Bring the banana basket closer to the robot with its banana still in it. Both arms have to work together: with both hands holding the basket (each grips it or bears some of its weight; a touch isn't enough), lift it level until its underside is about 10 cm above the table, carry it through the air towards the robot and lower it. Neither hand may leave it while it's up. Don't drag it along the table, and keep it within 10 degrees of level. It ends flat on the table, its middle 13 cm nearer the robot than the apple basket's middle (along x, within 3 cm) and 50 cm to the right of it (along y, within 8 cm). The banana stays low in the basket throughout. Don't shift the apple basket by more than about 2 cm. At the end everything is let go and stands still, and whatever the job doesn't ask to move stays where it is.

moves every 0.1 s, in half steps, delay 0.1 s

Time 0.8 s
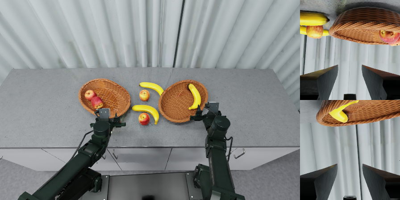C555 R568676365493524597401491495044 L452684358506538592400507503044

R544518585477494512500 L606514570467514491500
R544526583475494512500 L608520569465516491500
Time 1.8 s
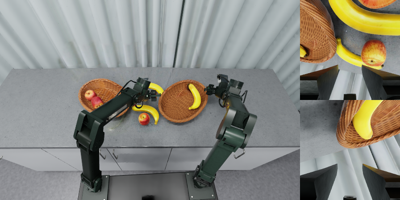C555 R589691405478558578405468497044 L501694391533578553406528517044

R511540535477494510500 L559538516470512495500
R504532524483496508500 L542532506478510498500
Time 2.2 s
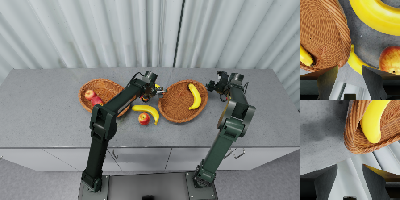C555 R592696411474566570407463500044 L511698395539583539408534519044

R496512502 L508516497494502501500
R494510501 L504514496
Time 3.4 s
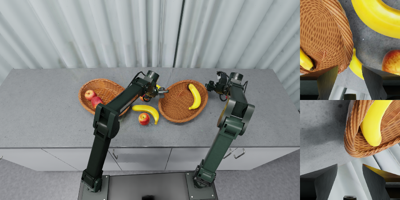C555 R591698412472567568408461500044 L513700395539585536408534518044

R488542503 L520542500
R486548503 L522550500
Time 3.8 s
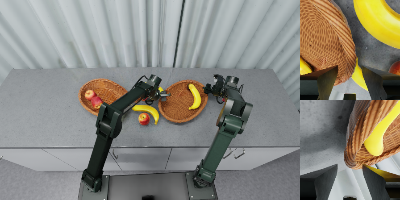C555 R588705412471567568408461499044 L516708394539585535408535519044

R494528501 L510528503
R496520502 L508522503
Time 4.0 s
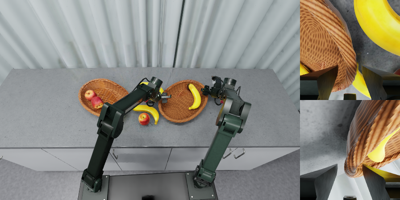C555 R587709412471567568408461499044 L518711394539585535408535519044

R502510502502502498460 L502512504502498500460
R504506500500502498460 L500506504502498500460
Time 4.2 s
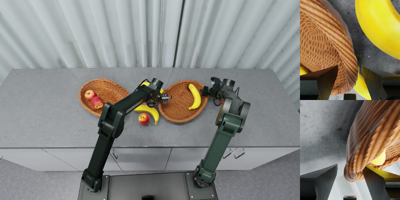C555 R586710412471567568408461499031 L519713394540585535408535519030

R504502500500502500469 L498502504500498500470
R502502500500502500484 L498502502500498500486
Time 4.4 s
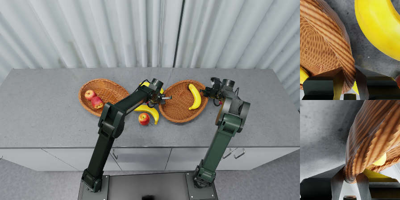C555 R586710412471567568408462499016 L518713394539585535408535519015

R502502500500502500484 L498500502500498500486
R502502500500502500484 L500502502500500500486
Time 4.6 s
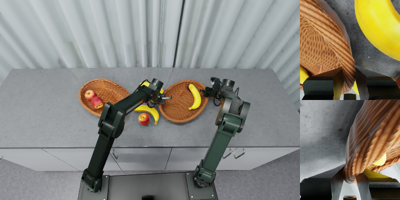C555 R586710412471567568408462499016 L518713394539585535408535519015

L500502502
hold
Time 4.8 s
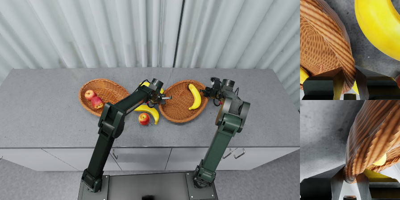C555 R586710413471567569408462498016 L518713394539585536408535519015

hold
hold
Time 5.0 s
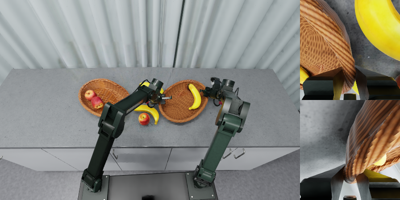C555 R586710413471567569408462498016 L518713394539585536408535519015

hold
hold
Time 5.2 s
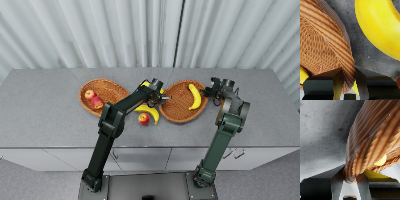C555 R587710413472567569407462499016 L519713394539585536408535519015

R500486498 L498486500
R500470498 L498470500
R500438498 L498438500
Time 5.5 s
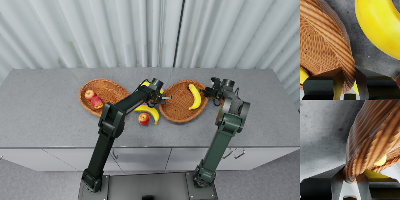C555 R586710412472568568408462500016 L518713394539585535408535518015

R502406502 L500408502
R500390502 L498394502
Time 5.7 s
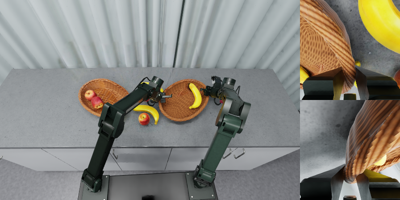C555 R587703412472568568407462500016 L519706395539585535408535519015

R498392500 L496394498
R496420498 L497420494
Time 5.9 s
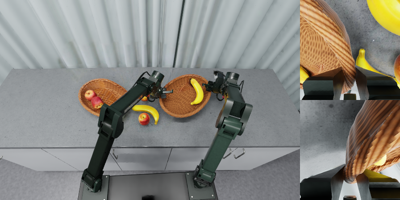C555 R587695413472567569407462500016 L519698395539585535408535519015

R498442496 L499442494
R500472496 L499474494
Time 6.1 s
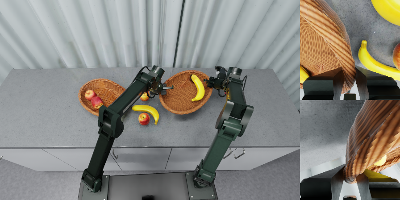C555 R586687413472567569408461499016 L518690395539585536408534519015

R500486496 L500488496
R502488498 L500494498
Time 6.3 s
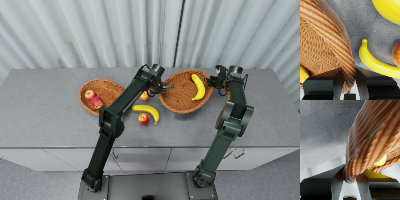C555 R586687413472568568408461500016 L518689395539585535408534519015

R502488500 L502492498
R502488500 L502492498
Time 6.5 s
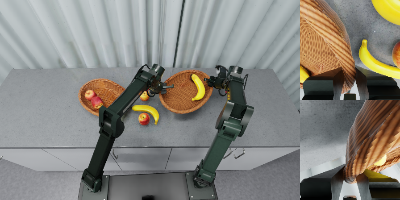C555 R586687412472568568408461500016 L518689395539585535408534518015

R502486500 L502492498
R502488502 L502494500
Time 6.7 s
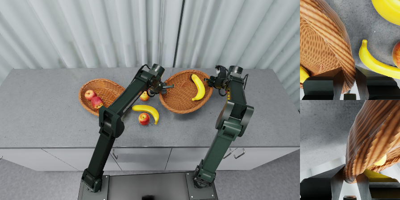C555 R586687412472568568408461500016 L518689395539585535408534518015

R500490502 L500494500
R500492502
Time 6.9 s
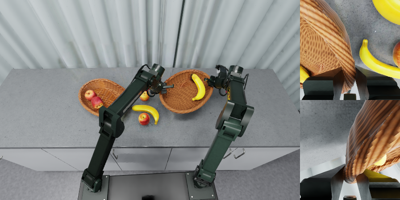C555 R587686412472568568408462500016 L519689395539585535408535519015

R498494502
R498496502
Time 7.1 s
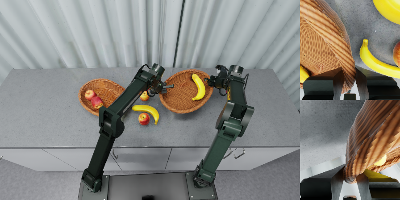C555 R587686412472568568408462500016 L519688395539585535408535519015

hold
hold
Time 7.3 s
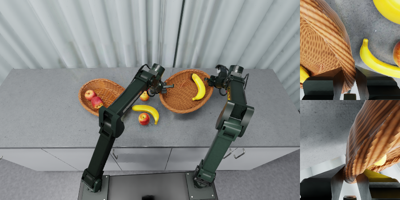C555 R587686412472568568408462500016 L519688395539585535408535519015

hold
R503498488500502500490 L503500494500502500490
R508500475500506500490 L505500490500506500490
R519500452500512500490 L512502483500514500490
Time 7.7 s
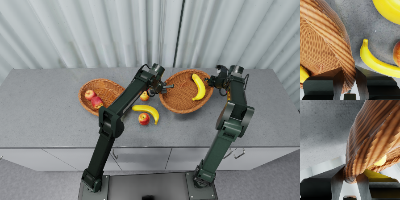C555 R587685411472568568408462501016 L519688394539585535408534520015

R524502436500518500490 L514504477500518500490
R530502416500524500490 L521504472500522500490
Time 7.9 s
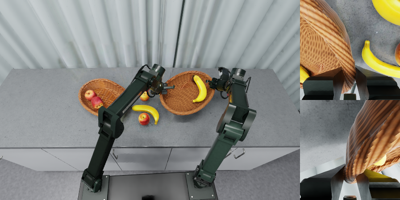C555 R589686404476568570408462506016 L520688391542585532410535525015

R533500409502526500490 L523502470500526500490
R531510405502526500490 L525512468500526500490
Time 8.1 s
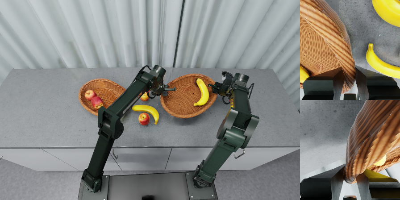C555 R592685397481567571408462512016 L522688389544585530411534531015

R527520406500526500490 L523522466500526500490
R520552434500520500490 L516554477500518500490
